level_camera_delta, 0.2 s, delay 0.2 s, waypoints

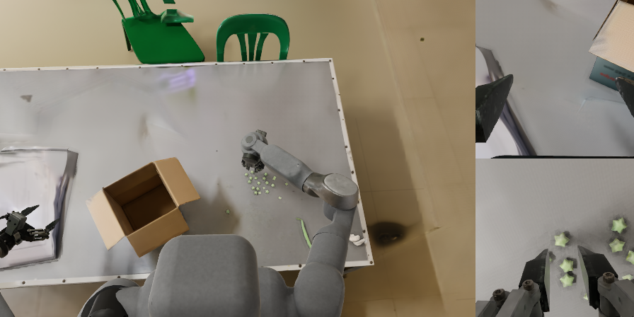R 83 1415 554, 2 100 8, 95 0 -31, 27. L -617 1179 305, 38 59 71, 87 3 -49, 88. Camera 1453, 1 92 39, 100 -1 0

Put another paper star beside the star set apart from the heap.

R501506504500500500501
